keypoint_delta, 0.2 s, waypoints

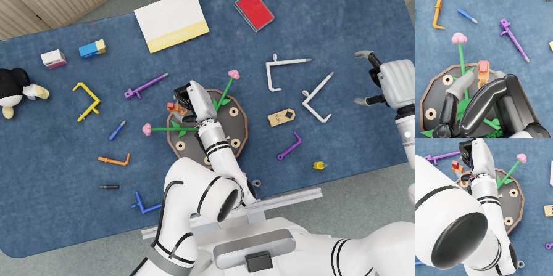R 384 758 226, -65 73 22, -16 -42 89, 100, tips -28 71 139, -35 165 137, -30 83 79, -44 83 63, -60 81 54. L -83 828 172, -50 87 2, 4 0 100, 31, tips 18 96 122, 42 124 140, 32 81 77, 43 81 61, 56 86 48. Camera 1008, 0 99 10, 100 0 0

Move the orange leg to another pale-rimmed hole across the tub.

L495510500500501495501501504t500500499i500499500
